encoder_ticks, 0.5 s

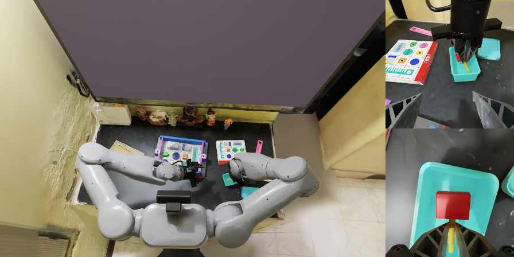R joints 47 -40 -89 -123 -158 -12 -33, 272 -291 36, 0 0 -100, -90 -43 0, 6. L joints 0 -54 32 -127 -77 8 18, 275 -127 127, 21 -80 -56, -97 -22 -5, 53. Camera -88 -43 1285, 48 -2 -88, 1 -100 2
2582,1591,1037,646,249,1907,1670,6,2051,1437,2412,600,1170,2143,2254,53

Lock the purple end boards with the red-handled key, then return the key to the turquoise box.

2586,1558,1153,764,692,1816,1427,0,1741,1681,2516,500,1387,2281,1933,50
